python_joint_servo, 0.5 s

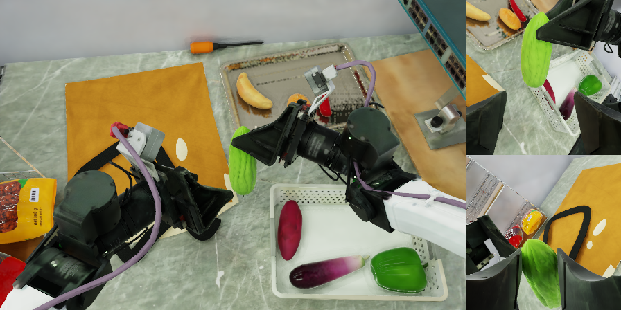R joints 27 93 47 43 -31 45, 357 -4 224, 54 84 -2, 58 -39 -72, 38. L joints -29 63 38 11 22 -26, 276 64 221, 62 -76 -22, -59 -63 51, 81. Camera 21 38 804, 46 -3 -89, -8 -100 -1
right.servo_j([0.475, 1.624, 0.826, 0.753, -0.543, 0.785])
right.gripper.move(0.038)
left.servo_j([-0.502, 1.105, 0.656, 0.188, 0.385, -0.461])
left.gripper.move(0.081)

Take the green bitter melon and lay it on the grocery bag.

right.servo_j([0.484, 1.617, 0.844, 0.778, -0.539, 0.777])
right.gripper.move(0.000)
left.servo_j([-0.503, 1.106, 0.655, 0.193, 0.381, -0.463])
